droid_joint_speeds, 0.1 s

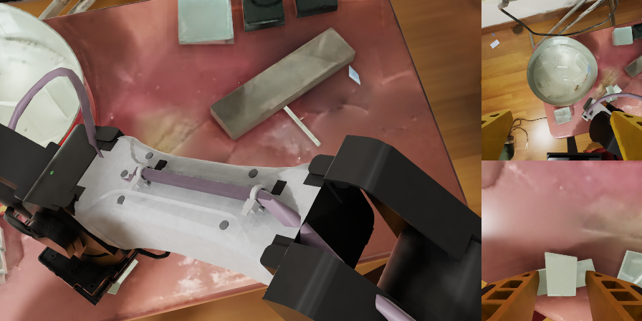R joints 62 119 83 -47 2 8, 195 133 18, 8 10 -99, 81 -59 0, 43. L joints 12 77 98 -84 6 11, 274 271 308, 47 0 -88, 0 -100 0, 94. Camera 0 0 701, 40 -1 -91, 0 -100 1

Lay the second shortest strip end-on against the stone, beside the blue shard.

[0.00, 0.00, 0.00, 0.00, 0.00, 0.00, 0.54, 0.00, 0.00, 0.00, 0.00, 0.00, 0.00, 0.00]
